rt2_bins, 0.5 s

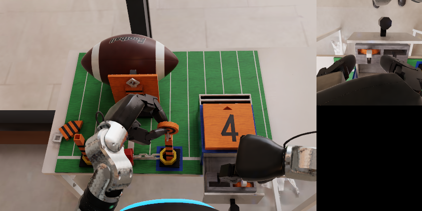R 214 -161 94, 0 0 -100, 4 100 0, 39, tips -14 60 130, -15 107 127, -48 44 59. L 303 11 174, -10 -76 -65, 99 -14 0, 9, tips 6 79 121, 8 95 127, 47 44 55. Camera 3 -6 757, 52 3 -85, -3 -100 -5

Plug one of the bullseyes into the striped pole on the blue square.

0 128 128 128 128 128 128 157 128 128 128 128 128 128 128 128 128 128 128 117 128 128 128 255 128 128 128 128 128 128 128 128 128
